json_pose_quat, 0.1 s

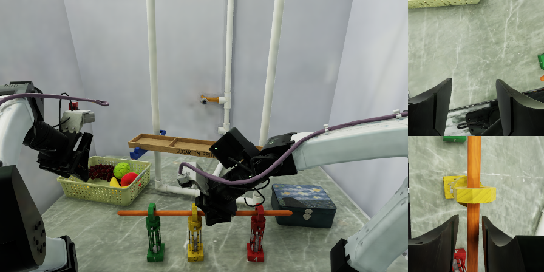R 138 -8 136, 21 65 -73, 95 5 32, 26. L 173 332 230, 65 -16 -74, -24 -97 0, 52. Camera -321 -11 520, 94 3 -35, 3 -100 0
{"right": {"position": [0.138, -0.008, 0.136], "rotation": [0.137, -0.602, -0.710, -0.339], "gripper": 0.026}, "left": {"position": [0.173, 0.332, 0.230], "rotation": [0.042, 0.926, -0.113, 0.358], "gripper": 0.052}}

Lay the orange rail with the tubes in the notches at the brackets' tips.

{"right": {"position": [0.140, -0.007, 0.137], "rotation": [0.143, -0.604, -0.705, -0.343]}, "left": {"rotation": [0.042, 0.926, -0.113, 0.359]}}
